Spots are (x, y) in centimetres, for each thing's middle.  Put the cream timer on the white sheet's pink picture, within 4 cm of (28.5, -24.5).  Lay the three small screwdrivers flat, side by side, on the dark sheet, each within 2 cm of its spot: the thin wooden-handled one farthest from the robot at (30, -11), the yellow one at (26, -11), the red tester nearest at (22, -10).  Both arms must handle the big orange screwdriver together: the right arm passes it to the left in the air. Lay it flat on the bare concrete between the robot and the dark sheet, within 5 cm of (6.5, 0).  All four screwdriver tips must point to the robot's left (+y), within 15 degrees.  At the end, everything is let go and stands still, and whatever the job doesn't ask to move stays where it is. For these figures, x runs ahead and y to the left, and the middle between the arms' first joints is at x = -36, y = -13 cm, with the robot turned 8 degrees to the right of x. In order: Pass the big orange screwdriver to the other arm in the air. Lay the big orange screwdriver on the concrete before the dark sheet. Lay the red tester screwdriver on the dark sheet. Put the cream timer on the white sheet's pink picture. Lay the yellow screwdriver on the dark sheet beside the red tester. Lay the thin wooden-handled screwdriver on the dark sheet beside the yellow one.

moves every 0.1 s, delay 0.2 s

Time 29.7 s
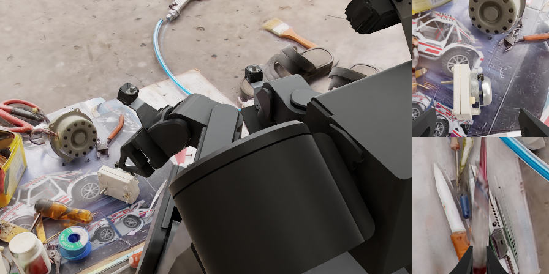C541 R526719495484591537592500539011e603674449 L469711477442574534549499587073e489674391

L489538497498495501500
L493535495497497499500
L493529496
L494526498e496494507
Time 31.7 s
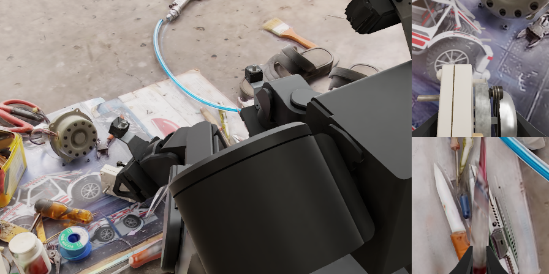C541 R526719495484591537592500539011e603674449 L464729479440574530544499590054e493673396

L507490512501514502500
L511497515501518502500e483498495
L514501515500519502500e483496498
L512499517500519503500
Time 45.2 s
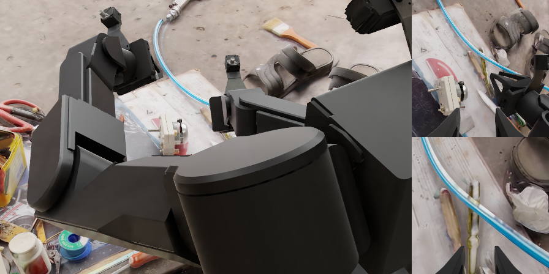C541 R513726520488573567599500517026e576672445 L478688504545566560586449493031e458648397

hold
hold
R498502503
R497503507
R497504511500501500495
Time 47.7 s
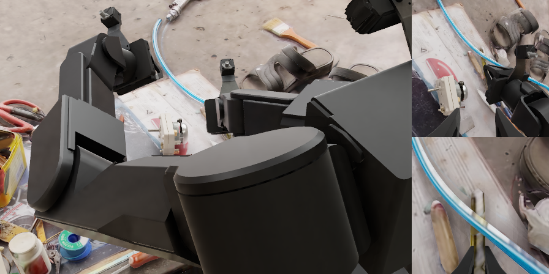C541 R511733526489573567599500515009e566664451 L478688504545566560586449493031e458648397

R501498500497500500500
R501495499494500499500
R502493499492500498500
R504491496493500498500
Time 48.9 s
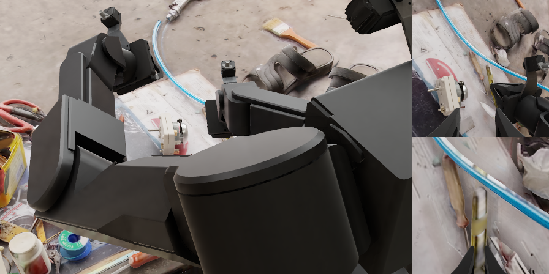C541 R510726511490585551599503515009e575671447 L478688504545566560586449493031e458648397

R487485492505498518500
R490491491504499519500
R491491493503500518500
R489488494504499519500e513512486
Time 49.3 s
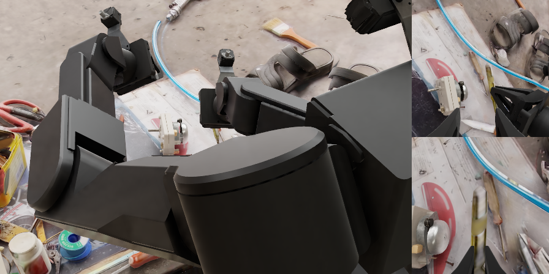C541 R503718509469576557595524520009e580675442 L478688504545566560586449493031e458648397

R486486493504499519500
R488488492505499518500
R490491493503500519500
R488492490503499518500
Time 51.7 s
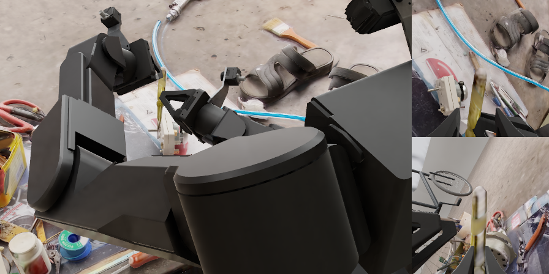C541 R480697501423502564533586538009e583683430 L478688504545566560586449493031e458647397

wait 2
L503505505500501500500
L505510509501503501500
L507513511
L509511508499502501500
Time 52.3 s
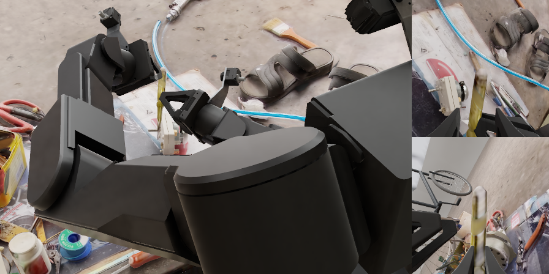C541 R480697501423502563533586538008e583683430 L477689505546566560585449491031e459647399

L508509505499501501495
L505508505499500501495
L506507505
L508506506
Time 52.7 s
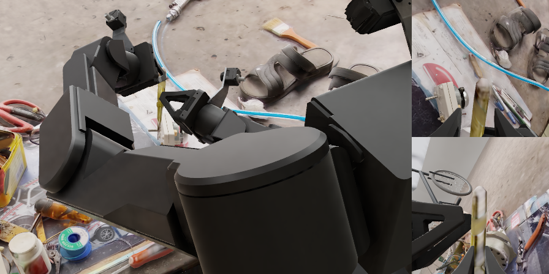C541 R480697501423502563533586538008e583683430 L479693507546566559586449490026e462645403

L509506506
L508506505
L506505503500501501495
L504503502500501501495
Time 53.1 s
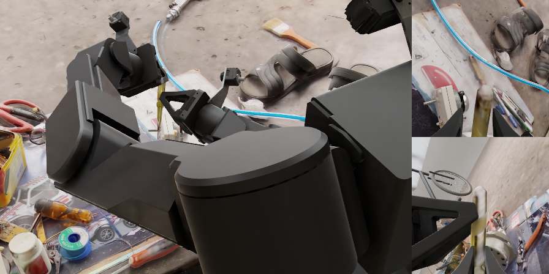C541 R480697501423502563533586538008e583683430 L480694509546566559586449490026e464643405

L503502501499501501492
L504500501499501501492
L504500501500501500492
L503500501500500500494
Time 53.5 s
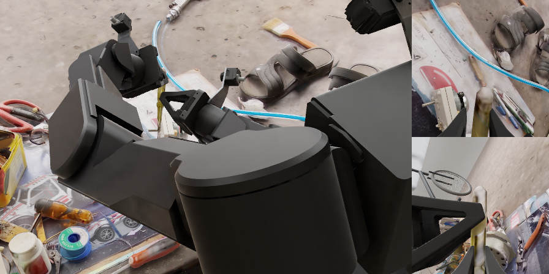C541 R480697501423502564534586538008e583683430 L481695510547566559586450489015e464643406

L501501501500500500495
L502500501500501500495
L502500500500500500495
L503500500500500500506
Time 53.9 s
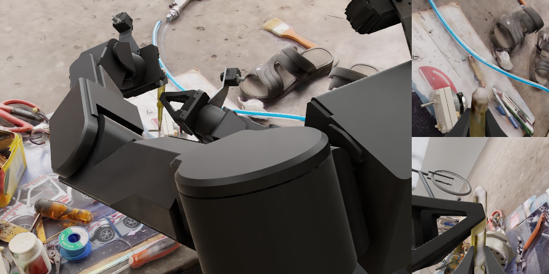C541 R480697501423502564534586538008e583683430 L481695510546566559586450489012e465643407

L504500500
L503500500
L502501499
L502501499
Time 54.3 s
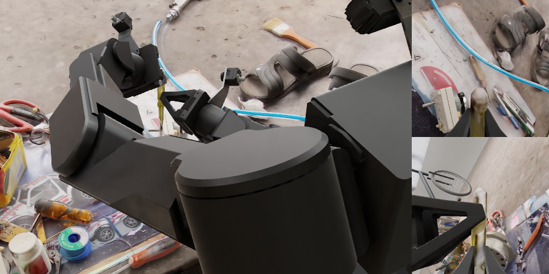C541 R481697501423502564534586538008e583683430 L481695510546567559586450490011e465643407

L502499500
L502499500
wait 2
R500501500500500500522
R500501500500500500522
R500502500499500500514
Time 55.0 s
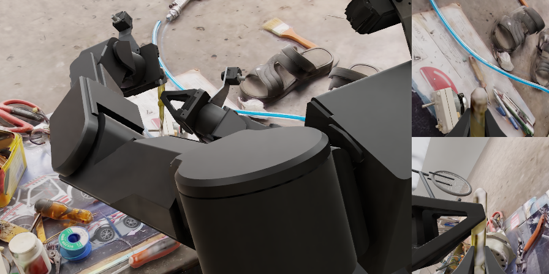C541 R481697501423502564533586538015e583683430 L481694510546566559586450489011e465643407

R500503500 L498504499
L498504499
L498503499
R501502500 L498503499
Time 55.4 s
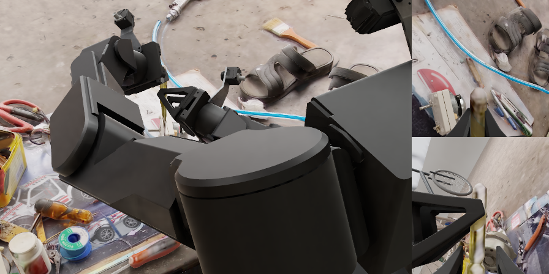C541 R481697501423502563533586539029e583683430 L482694510546566559586450488011e465643407

R504500500 L497503499
R506498500 L495504499
R512497501500500497500 L492504499500501502500
R518498501500499495500 L490504500500502503500
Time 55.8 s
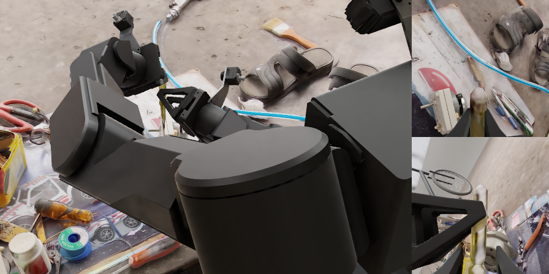C541 R480696501422502563533586539029e584683430 L481695510546566559586450489011e465642407

R522502505501499490500e524501507 L489508497500504509500
R520504509502499485500e521497513 L487507496501506514500
R514504507503497483500 L489505493502510516500
R510503507502497482500 L488504493503511517500
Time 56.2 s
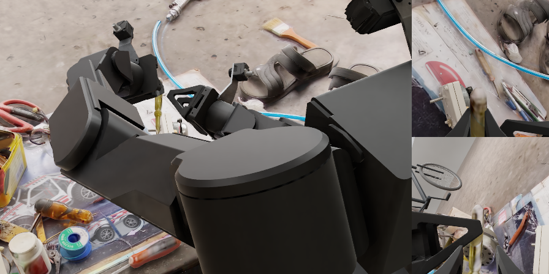C541 R487701503423516562546581536029e588683432 L480701507544571555589458483011e465641408

R509502509502496482500 L483503492503510518500
R509498513503497483500 L481503492503509518500
R510498514503497482500 L484503492504510518500
R509501512502497482500 L487505491503511517500
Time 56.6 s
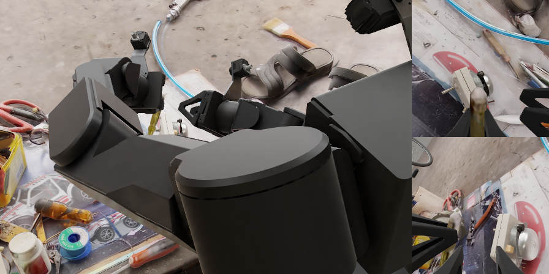C541 R492707504428537559565566538029e592681437 L478707504534579551593480469011e464640408

R510501512503497482500 L489507490503511517500
R510502513503497481500 L487508489502511517500
R511505513502497481500 L488508489502511517500
R512507514502497481500 L488511488502510517500
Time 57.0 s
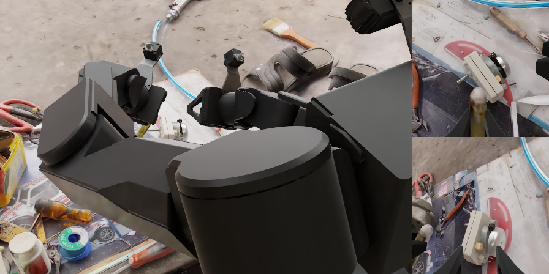C541 R496710507438555556579546542029e592677444 L476710500523584549588503453011e461640406

R514510515501498480500 L490511488502510516500
R516512515501498479500 L491513486502511516500
R515511516501498480500 L491514485501511517500
R515512516501498480500 L490514485501510517500
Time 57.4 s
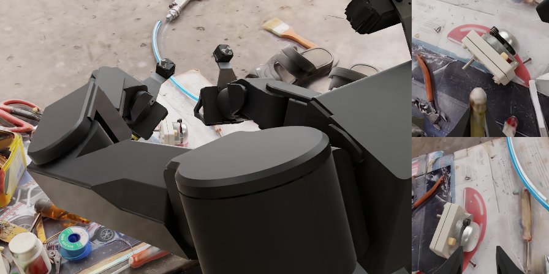C541 R500715510453570554586523546029e589671451 L473715497510587549577525441011e459640404

R517517520502499484500 L491514487502510515500
R517523523502500488500 L492515487501510515500
R516524520500501492500 L491520491500507511500
R512520517500501495500 L492523497500505507500
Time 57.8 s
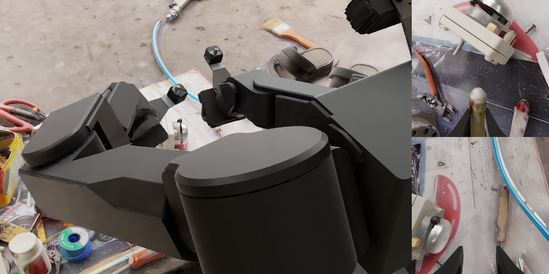C541 R504721515467578553587504548029e586666456 L470721493496586550559542432011e459640403

R502508508 L489526502499501505500
R498501503 L495526505
R495497501 L499518504
R495496501 L496511499
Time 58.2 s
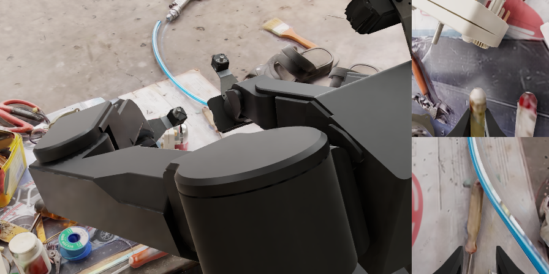C541 R509727519471579554588500548029e584665457 L468729493494586551553546429011e463642406

R496496501 L491505497
R496496501 L491502497
R496496501 L495500498500499501514
R497498501 L496499499500500500510
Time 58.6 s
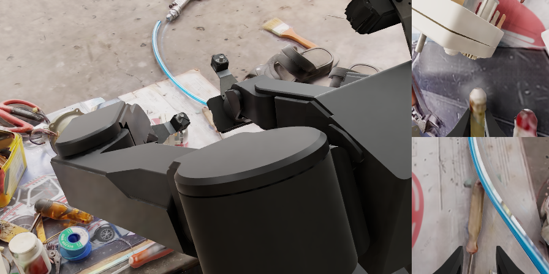C541 R508727519471579554588500548029e584665457 L468732494493586550554545429011e467643408

L496497498500500500506
L496495497
L499487495
L495481491
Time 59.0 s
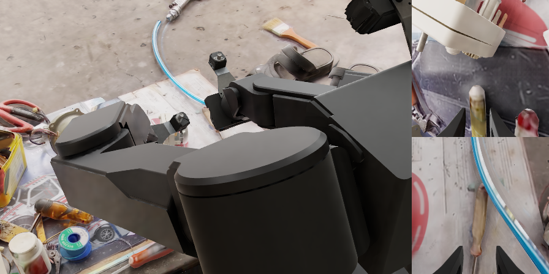C541 R507726520471579554588500548029e583664457 L469731494493586550553546429021e465642407

L495475488502500499505
L499473489502500499505
L505474492
L505482498
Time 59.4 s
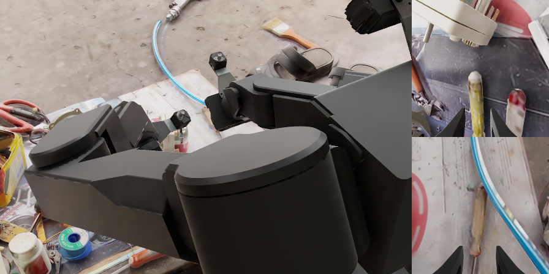C541 R507726520471579554588500548029e583664457 L468725489492587549553545429024e459642402

L502485498502501499505
L497486496501499500505
L495484495
L495486496
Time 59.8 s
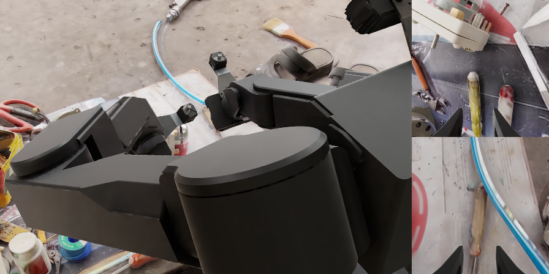C541 R507726520471579554588500548029e583664457 L472721487493587550553545428028e455641399

L496487497
L495487497
L495487497
L494488497
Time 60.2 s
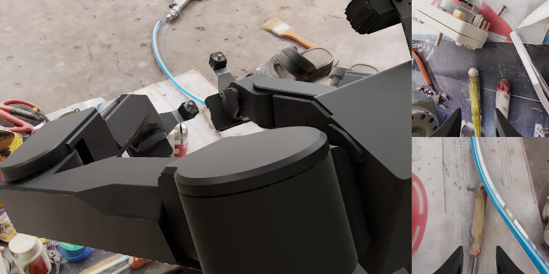C541 R507726520471579554588500548029e583664457 L473718486494586550553545428028e453641397

L493490499
L493492500
L492494500
L492494500
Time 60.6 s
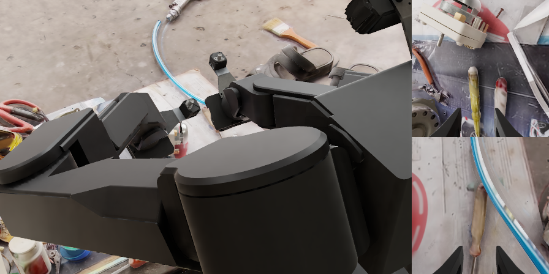C541 R507726520471579554588500548029e583664457 L473716485494586550553545428028e451640395

L492494500
L492494500
L493496500
L496497501
L499496502
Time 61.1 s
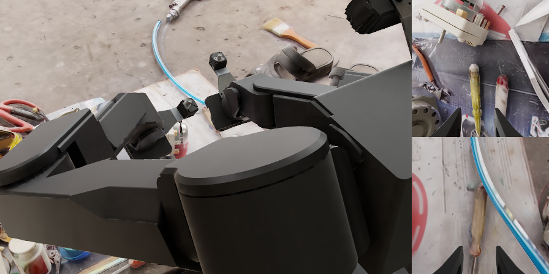C541 R507726520471579554588500548029e583664457 L472716484493586550553545429028e451640395

L500497502
L499497502
L499498501
hold
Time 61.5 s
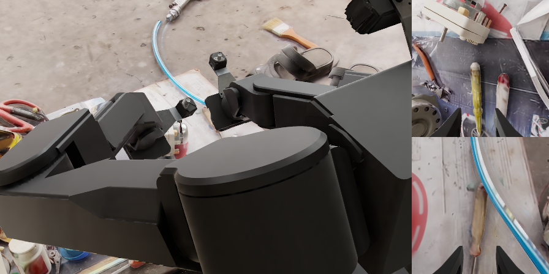C541 R507726520471579554588500548029e583664457 L472716485494586550553546429028e451640395

hold
hold
R498502502500502500500
R496503505500504500500
R492505507499505500500
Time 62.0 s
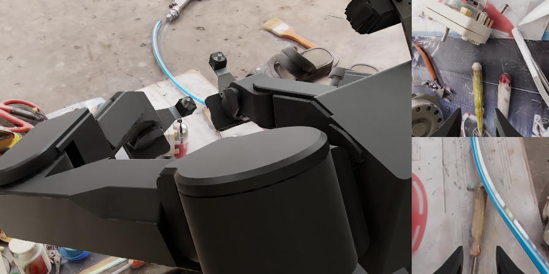C541 R508726520471579554588500547029e582664457 L471715485493586550553546429028e451640395

R489505506499505501500
R493505506499505500500
R497508504499504500500
R499509501
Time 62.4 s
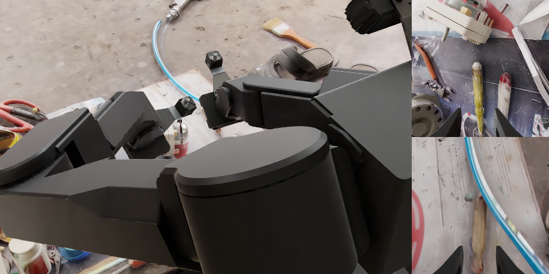C541 R505728523474579556591500542029e576662457 L471715485493586550553546429028e451640395

R500509499
R498508498
R497506498
R496505498
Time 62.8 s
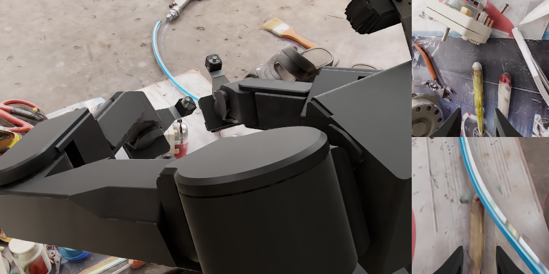C541 R505731524476579557592500540029e573660457 L471715485493586550553546429028e451640395

R496504498
R497503498
R497501498
R497499498499500501495
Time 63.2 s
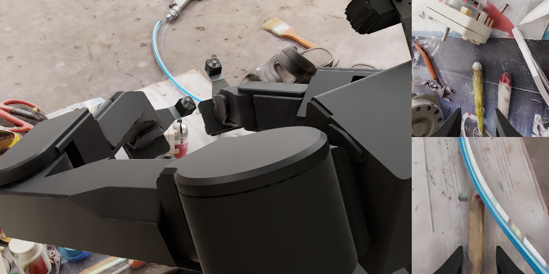C541 R505733524476579556592500540029e571660457 L471715485493586550553546429028e450640395

R496499498499500501495
R496498499500500501492
R496498499500500501492
R496499499500500500492
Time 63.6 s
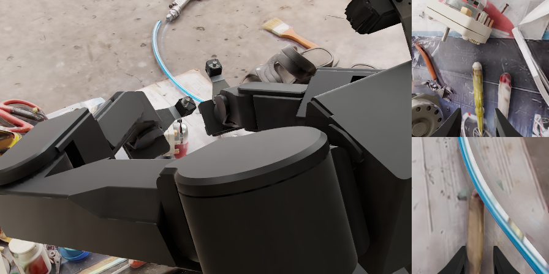C541 R505733524476579556592500540022e571660457 L471715485493586550553546429028e450640395

R497499499500500500493
R499499499500500500494
R501500500500500500495
R501500500500500500495
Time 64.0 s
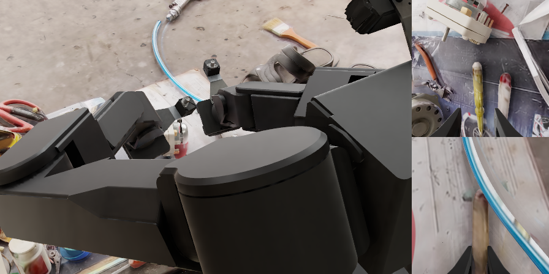C541 R504733523475579556592500540012e570659457 L471715485493586550553546429028e450640395

R501500500500500500495
R501499497499500499506 L501498502500499497500
R500498494497500499500 L501496503500497495500
R499494488495499498500 L500492506499493491500
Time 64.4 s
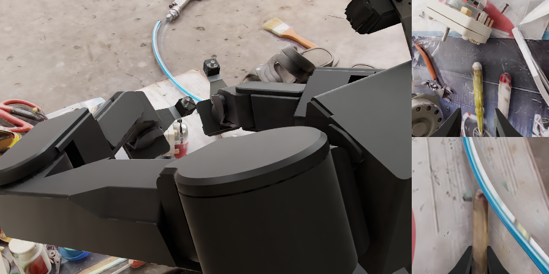C541 R504733523476580555592500539012e571660457 L472715485494586550555545429028e450640394

R503493484494499497500 L501489508498491487500
R504485484497498499500 L499488511499489486500
R503480483498498501500 L500487513499488485500
R495478486501499509500 L504488512498489484500
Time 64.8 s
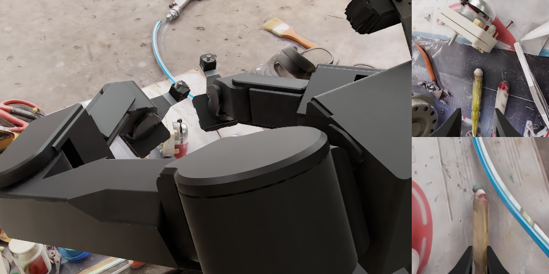C541 R504728518478585548592502538012e574661457 L472710487503587549569534436028e450640394

R488479489503499516500 L507489513498489484500
R487486486501500519500 L509488514499489484500
R491490487501501519500 L510488514499489484500
R492490488500501519500 L509490512498490483500
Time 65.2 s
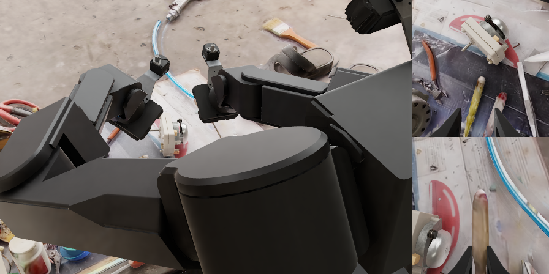C541 R499718514463578550590517540012e581666454 L472704491515586549584514448028e450640394

R492489488500501520500 L509491512498490483500
R492489489501502520500 L508492512498489484500
R492490489501502519500 L509492511498489483500
R490491487500501519500 L511493510498489483500
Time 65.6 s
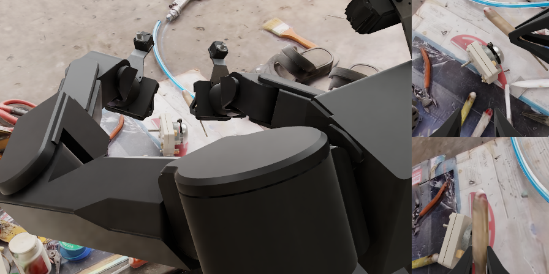C541 R494712511443563552582542539012e586673449 L473698495527582551592494462028e452641395

R488490486500501520500 L511494510498489483500
R485489484500501520500 L513495509497490482500
R485491483499500520500 L514499508497490482500
R486491484499501520500 L513500508497490483500
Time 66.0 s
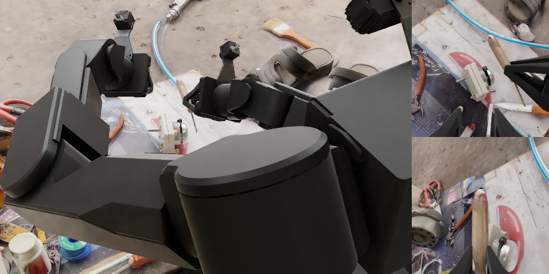C541 R490706508429544555568562539012e589677442 L474690500536575556593472477028e453642396

R488493486499502519500 L513500506497491483500
R489498486499501516500 L512503504497494488500
R493505488498500510500 L512507502498497493500
R497509491497500507500 L512510500498499495500
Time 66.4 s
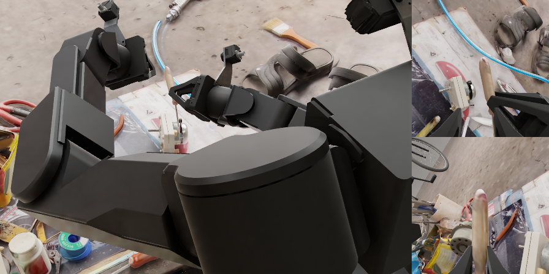C541 R483697504420519556547578541012e588680437 L475685504543567560588454490028e455644397

R498509493498501506500 L512511499498499496500
R497510492497501504500 L511511499498499497500
R496510490497500504500 L512511499498500497500
R497507491498500506500 L512510499498501497500
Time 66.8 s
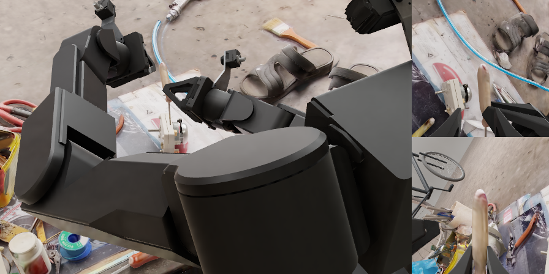C541 R482696503418511556539583540012e586681435 L475685504543567561587451492028e456645397

R497508492498501506500 L512509499
R499512493497501502500 L509509499
R499514493496500499500e502501499 L503506498
R501512494497500499500e503500501 L500502499
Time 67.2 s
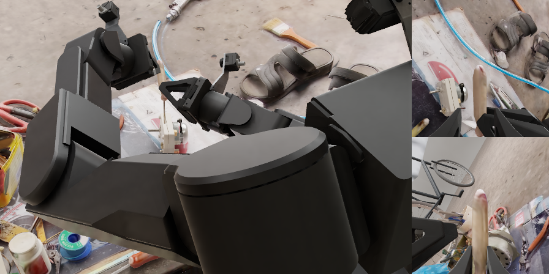C541 R480693502418504557532585541012e585681435 L478687504545566560586449492028e457645397

R500510494
R503509498
R504509499
R503509499
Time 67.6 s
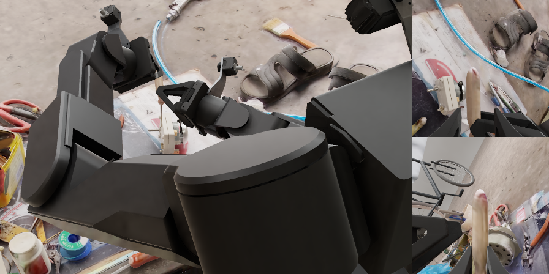C541 R479694501418505557532586539012e585681434 L478687504545566560586449493028e457646397

R502507498
R501506497
R501503498
hold
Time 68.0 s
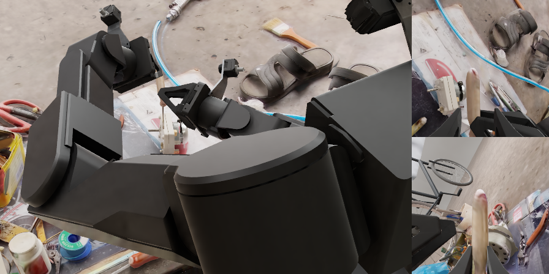C541 R480696501418506557533586538012e585682435 L478687504545566560586449493028e457646397

hold
hold
L501506505
L502511509500499500500
L502512511
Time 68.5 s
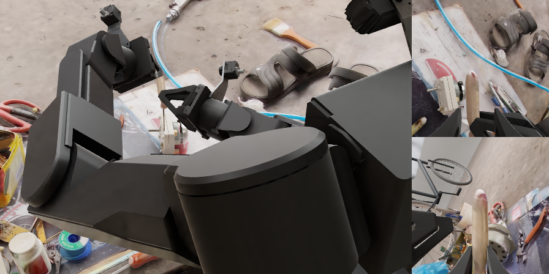C541 R480697501418506557533586538012e586682434 L478688504545567559585448493028e458646398

L503505509
L500501508
L500498508
L502499509
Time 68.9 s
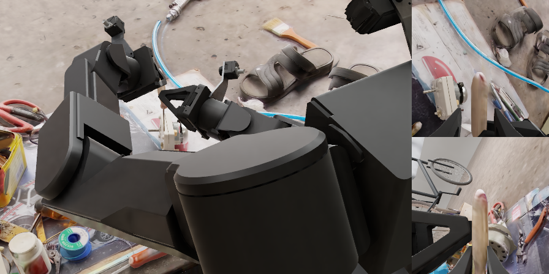C541 R480697501418506557533586538012e586682434 L479694506546566559584446495028e461646401

L504499509
L504499509
L502499508
L500497506500500502495
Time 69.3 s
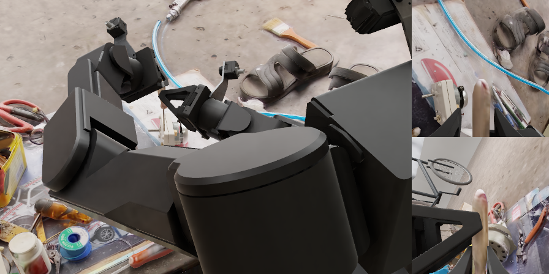C541 R480697501418506557533586538012e586682434 L480696508546566559584446495028e462645403

L499494505500500502495
L499492505501500502492
L499492505502501502492
L500492505502501502492
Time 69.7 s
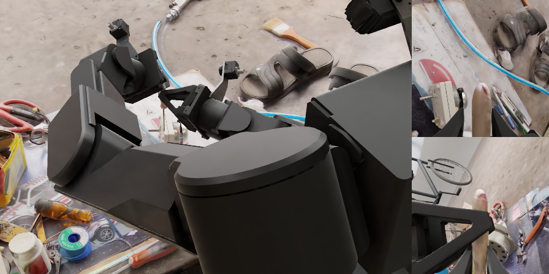C541 R480697501418506557533586538012e586682434 L481697508545567559584446496022e464645405

L499493504501500502492
L499494503501500501494
L499496502501500501495
L498496502501500501495
